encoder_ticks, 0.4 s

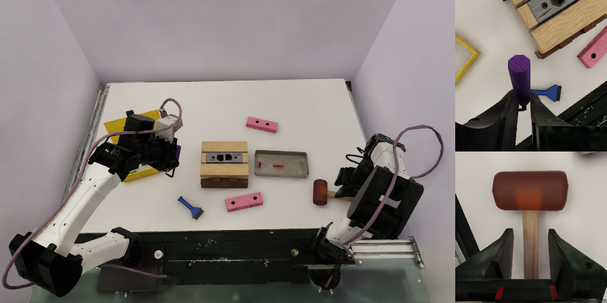R joints -30 87 56 -64 2 72, 198 -391 67, -9 2 -100, 97 -21 -9, 45. L joints -24 63 60 -46 13 2, 241 159 205, 50 -47 -73, -55 -82 15, 15. Camera -177 -4 944, 52 0 -85, -1 -100 0
1703,3034,2683,1320,2072,2863,45,1780,2760,2733,1526,2200,2066,15

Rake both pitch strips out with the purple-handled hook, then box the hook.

1703,3034,2683,1320,2072,2863,46,1479,2817,2727,1887,1729,1594,0
